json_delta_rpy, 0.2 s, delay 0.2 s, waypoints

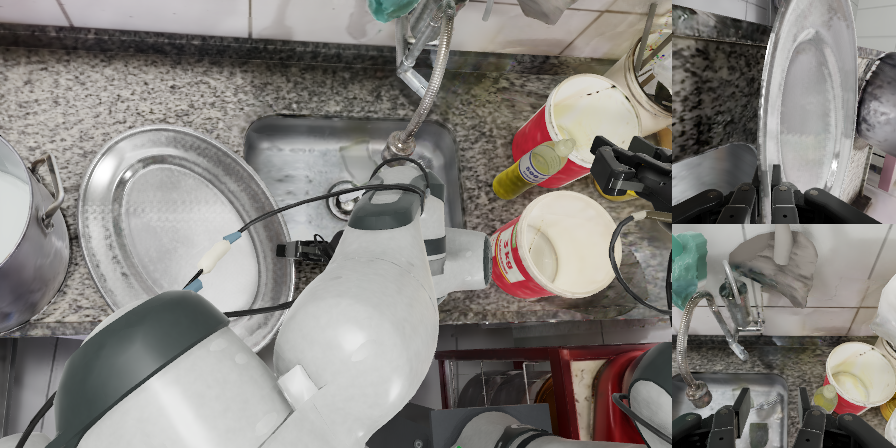R 396 -289 594, 72 1 -69, 1 -100 0, 45. L 357 64 209, 17 72 -67, -5 69 72, 10. Camera 181 123 1084, 24 -16 -96, -4 -99 16

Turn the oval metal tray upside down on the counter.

{"right": {"position": {"x": -0.2, "y": 0.1, "z": 0.0}, "rotation": {"roll": -0.3, "pitch": 0.0, "yaw": -0.4}, "grip": 0.51}, "left": {"position": {"x": -16.0, "y": 13.4, "z": 123.7}, "rotation": {"roll": -14.6, "pitch": 5.4, "yaw": -3.2}, "grip": 0.00}}
